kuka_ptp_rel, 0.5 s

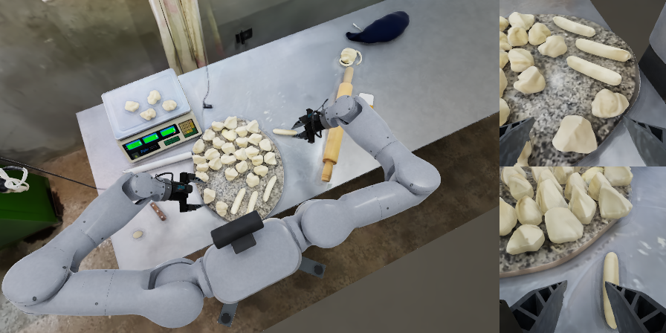R joints 9 7 -27 -95 44 6 60, 347 -357 97, 29 58 -76, 90 -44 0, 34. L joints 144 34 -120 -119 -54 -3 -46, 260 85 119, -22 -63 -75, -94 34 -1, 81. Camera 42 -20 1044, 25 -11 -96, -42 -91 -1

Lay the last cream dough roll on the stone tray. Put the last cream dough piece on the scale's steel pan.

R: PTP_REL {A1 -0.25, A2 -1.44, A3 -0.98, A4 5.78, A5 2.49, A6 -0.80, A7 -1.25}
R: GRIP(34.8)
L: PTP_REL {A1 2.13, A2 1.89, A3 0.52, A4 -4.36, A5 5.20, A6 -2.01, A7 1.76}
L: GRIP(82.6)
